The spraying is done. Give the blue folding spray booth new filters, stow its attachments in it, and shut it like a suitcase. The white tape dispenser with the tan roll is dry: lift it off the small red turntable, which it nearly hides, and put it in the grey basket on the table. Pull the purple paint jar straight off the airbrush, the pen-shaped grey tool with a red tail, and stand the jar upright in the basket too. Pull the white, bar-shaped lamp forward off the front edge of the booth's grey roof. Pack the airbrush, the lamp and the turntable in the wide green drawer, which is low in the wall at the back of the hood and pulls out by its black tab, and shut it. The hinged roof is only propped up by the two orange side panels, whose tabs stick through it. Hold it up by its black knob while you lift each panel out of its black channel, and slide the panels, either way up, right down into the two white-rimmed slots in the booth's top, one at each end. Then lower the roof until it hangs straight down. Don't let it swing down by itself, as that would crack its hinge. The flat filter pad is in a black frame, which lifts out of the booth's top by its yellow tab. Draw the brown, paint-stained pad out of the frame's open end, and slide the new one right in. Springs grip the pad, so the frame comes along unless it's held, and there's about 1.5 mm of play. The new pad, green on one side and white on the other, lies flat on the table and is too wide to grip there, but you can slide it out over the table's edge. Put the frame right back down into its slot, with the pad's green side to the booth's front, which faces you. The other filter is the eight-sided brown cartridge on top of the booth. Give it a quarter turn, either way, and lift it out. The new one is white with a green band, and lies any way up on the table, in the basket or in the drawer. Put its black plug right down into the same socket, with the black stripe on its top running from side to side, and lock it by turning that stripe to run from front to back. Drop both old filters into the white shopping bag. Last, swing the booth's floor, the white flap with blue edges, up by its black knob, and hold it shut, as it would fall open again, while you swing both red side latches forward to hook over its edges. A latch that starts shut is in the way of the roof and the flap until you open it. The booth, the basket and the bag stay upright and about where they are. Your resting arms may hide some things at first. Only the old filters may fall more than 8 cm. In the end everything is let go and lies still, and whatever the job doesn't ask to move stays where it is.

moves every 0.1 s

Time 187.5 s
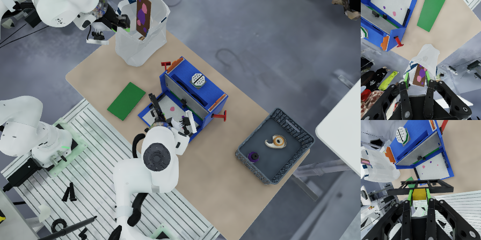C574 R487724313501584554539549422035e488664161 L445708402525594522404521518048e325665328

L500517488502505502500
L499525487502508503500
L501535482502509503500
L501522489502506501500
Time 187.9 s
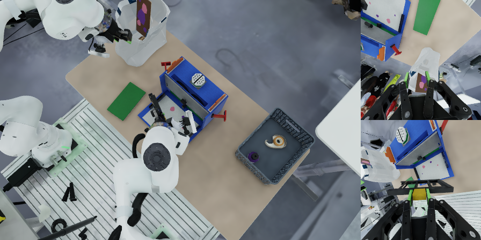C574 R487724313501584554539549422035e488664161 L445718397523595522405517528048e322665328

L501521492502505502500
L502527491502506503500
L504537489502507502500
L504524494501505501500
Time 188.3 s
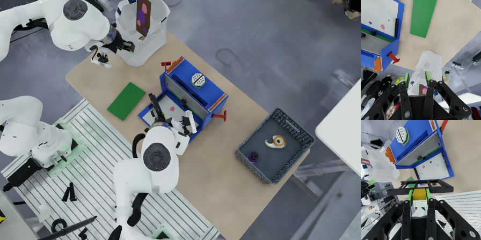C574 R487724313501584554539549422035e488664161 L446729393521595523407512536048e322665328

L502523495501504501500
L503528494502506502500
L505539492502507502500
L505525495501504501500
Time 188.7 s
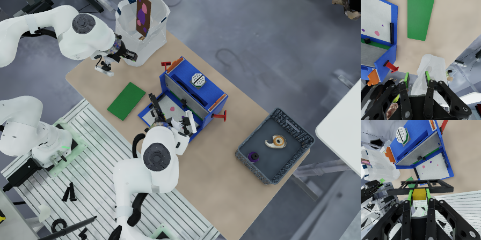C574 R487724313501584554539549422035e488664161 L447741391520595523410508543048e324665328

L504522495501504501500
L504528493502505502500
L505538492502506502500
L505525495501504501500
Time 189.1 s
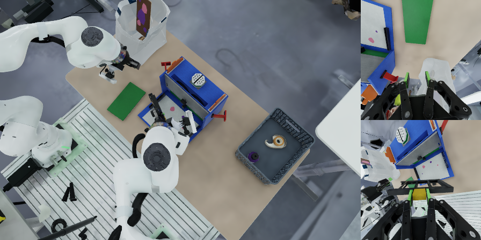C574 R487724313501584554539549422035e488664161 L448753388518595524413504548048e328664328

L503522496501504501500
L503528494501505501500
L505539492501506501500
L504525495501504501500
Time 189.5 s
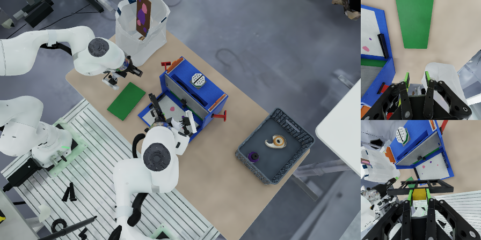C574 R487724313501584554539549422035e488664161 L449765386518595525416502554048e334664327

L502522497501503501500
L502527497
L503535496500503500500
L504526496
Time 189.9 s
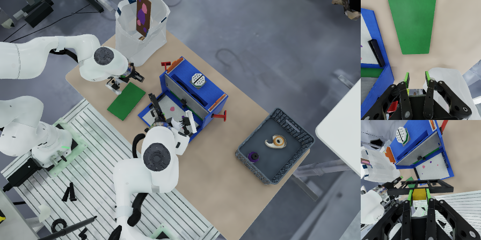C574 R487724313501584554539549422035e488664161 L450776385517595525418500557048e340664327

L502517497
L500515498
L501516498
L502512498
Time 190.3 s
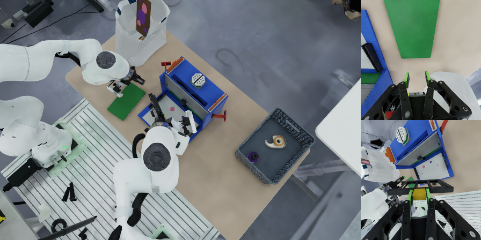C574 R487724313501584554539549422035e488664161 L450782385517595525418500557048e345664326

L501509499
L500508499
L501508498
L502508498
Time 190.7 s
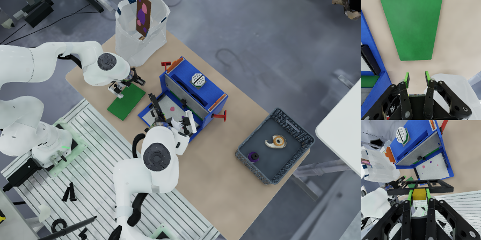C574 R487724313501584554539549422035e488664161 L450785385517595525418500557048e347664326

L501508498
L500506498
L501503498
hold
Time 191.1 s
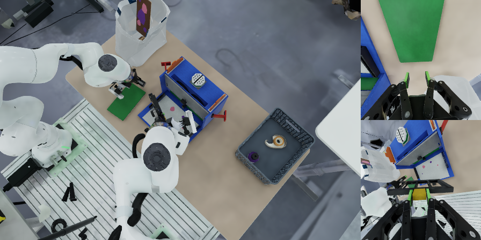C574 R487724313501584554539549422035e488664161 L450787385517595525418500557048e349664325

hold
hold
L501504499
L500507499
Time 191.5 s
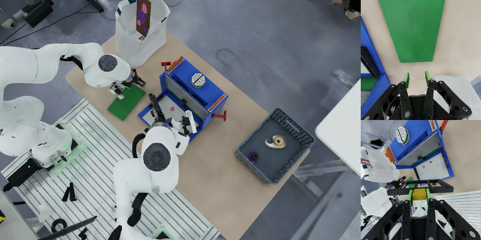C574 R487724313501584554539549422035e488664161 L450788385517595525418500557048e350664325

L500508499
L501507499
L501507499500501500500
L500506499
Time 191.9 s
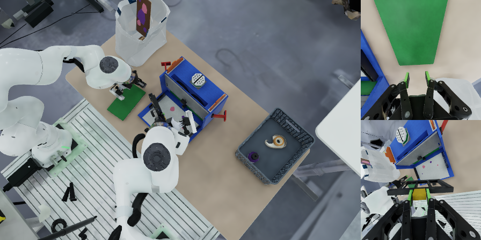C574 R487724313501584554539549422035e488664161 L450791385517595525418500558048e353665324

L500506499
L500506500
L501508500
L501508499
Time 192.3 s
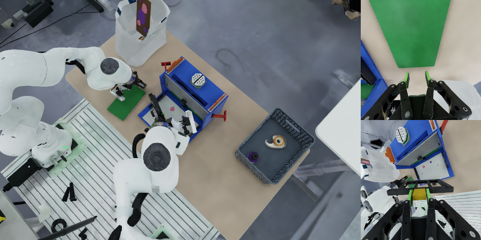C574 R487724313501584554539549422035e488664161 L450793385517595525418500558048e355665324

L500507499
L500505499
L500504499
L500503499
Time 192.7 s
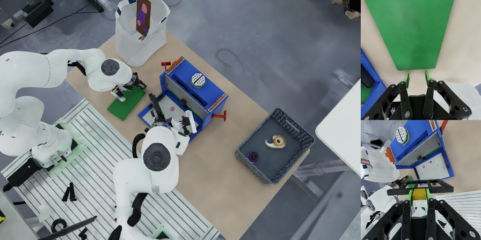C574 R487724313501584554539549422035e488664161 L450795385517595525418500558048e357665323

L500503499
L501502499
L501503499
L501503499
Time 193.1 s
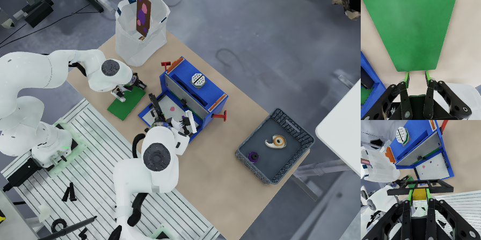C574 R487724313501584554539549422035e488664161 L450796385517595525418500558048e358666323

L500503499
L500500500
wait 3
L497500496
L494500492
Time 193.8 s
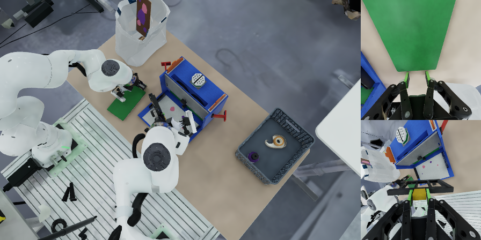C574 R487724313501584554539549422035e488664161 L450796384518595525418500558048e358666323

L490500484500499500500
L487500480500498500500
L486500478500497500500
L486500478
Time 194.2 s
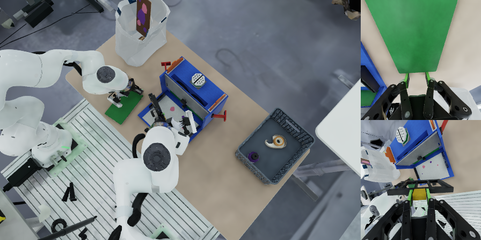C574 R487724313501584554539549422035e488664161 L446796377517595525417500556048e350664325

L487500477500498500500
L486500478500497500500
L486500478
L486500478500497500500
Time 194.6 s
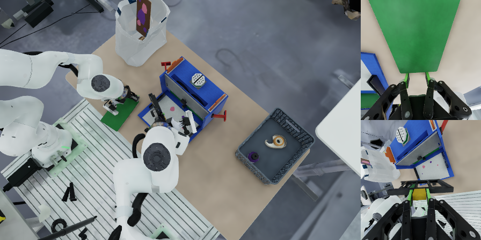C574 R487724313501584554539549422035e488664161 L441796368516595525415500553048e342663326

L486500478500497500500
L487500478500498500500
L492500487
L497500497
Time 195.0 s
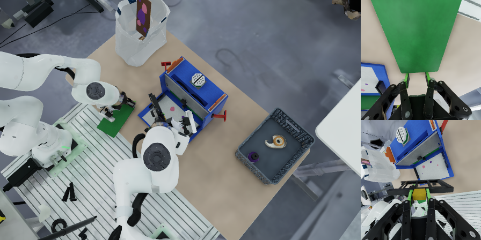C574 R487724313501584554539549422035e488664161 L437796361516595525414501551048e335663326

L500487502501500500500
L501473501502500501500
L494472493506503503483
L489482484510507505483
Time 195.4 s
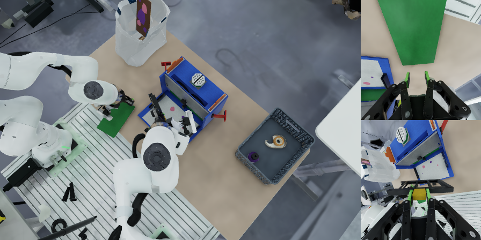C574 R487724313501584554539549422035e488664161 L436787359514594531416495554041e327664326

L486490477514508505486
L485487478515508506495
L484484478516509506500
L484485477516509506500
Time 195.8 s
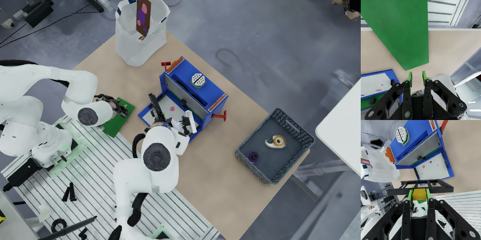C574 R487724313501584554539549422035e488664161 L430782350511587549426474562031e320665323

L485486476516509505500
L485486477515509506500
L485485478515509506500
L485486477515509506500
